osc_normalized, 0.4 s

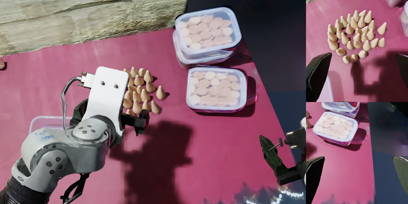R 306 -206 144, 77 23 -60, 29 -96 1, 82. L 360 65 94, 63 -19 -75, -25 -97 3, 82. Camera 115 3 746, 37 1 -93, 2 -100 0

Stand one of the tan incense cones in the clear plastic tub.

[0.000, 0.000, 0.000, 0.000, 0.000, 0.000, -1.00, -0.041, 0.033, -0.031, 0.076, 0.102, 0.059, -1.00]
